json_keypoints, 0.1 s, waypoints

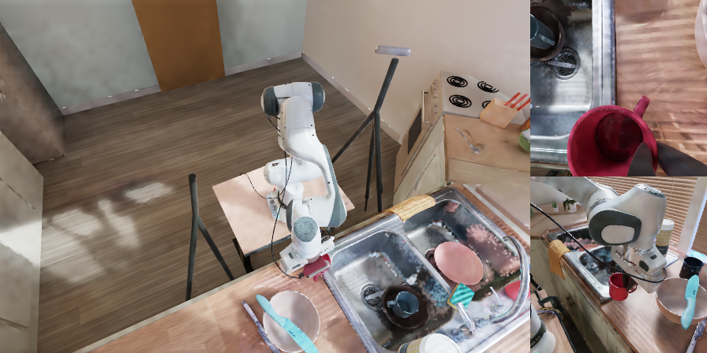R 345 -125 96, -2 18 -98, -1 -98 -18, 9. Camera 650 -459 1124, -57 29 -77, 45 90 0
{"arm": {"points": [346.9, -146.1, 214.1, 345.2, -110.2, 98.7, 344.8, -139.2, 93.4]}}

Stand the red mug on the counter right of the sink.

{"arm": {"points": [334.0, -180.7, 217.2, 334.5, -152.9, 100.0, 334.3, -172.7, 97.1]}}
